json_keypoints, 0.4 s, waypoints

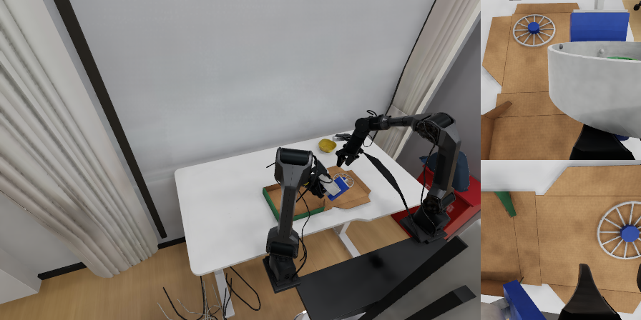R 347 -168 141, -1 17 -98, 4 -98 -17, 44. L 239 10 144, 1 -75 -66, -100 -3 2, 34. Camera -323 530 961, 70 -20 -69, -28 -96 -1
{"right": {"points": [348.1, -188.6, 259.5, 345.8, -136.2, 146.9, 348.5, -199.1, 135.8]}, "left": {"points": [238.3, 99.9, 223.2, 212.6, 9.3, 144.1, 266.2, 10.9, 143.1]}}

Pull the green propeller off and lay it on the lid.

{"right": {"points": [289.9, -151.3, 308.9, 283.4, -62.5, 222.3, 286.1, -117.5, 189.4]}, "left": {"points": [238.4, 99.9, 223.2, 219.6, 9.5, 143.9, 259.7, 10.7, 143.1]}}
